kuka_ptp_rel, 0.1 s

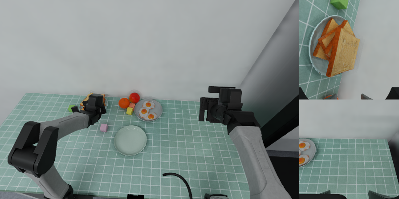R joints 1 74 75 -45 1 0, 337 -300 243, 73 0 -68, 1 -100 1, 74. L joints -12 101 58 2 -30 -113, 486 248 125, 76 35 -55, 50 24 83, 46. Camera -77 -32 828, 65 1 -76, 4 -100 3

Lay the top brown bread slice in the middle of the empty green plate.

L: PTP_REL {A1 0.02, A2 -0.03, A3 0.03, A4 0.01, A5 0.00, A6 0.15}
L: GRIP(46.5)
